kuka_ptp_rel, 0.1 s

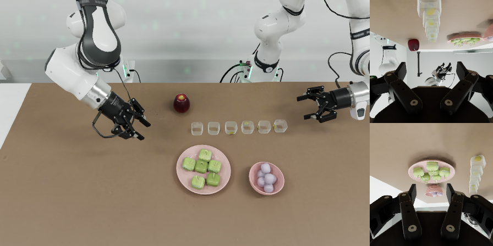R joints 24 -1 -12 -129 62 135 77, 557 -171 176, 23 68 -70, -95 31 0, 54. L joints 21 5 5 -131 -54 87 -37, 433 406 141, 0 -92 -38, 100 0 1, 88. Camera 1042 -65 880, -59 3 -81, 3 100 2

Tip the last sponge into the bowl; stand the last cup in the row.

R: GRIP(54.1)
L: PTP_REL {A1 0.05, A2 -0.05, A3 -0.04, A4 -0.02, A5 0.01, A6 -0.03, A7 -0.01}
L: GRIP(87.4)
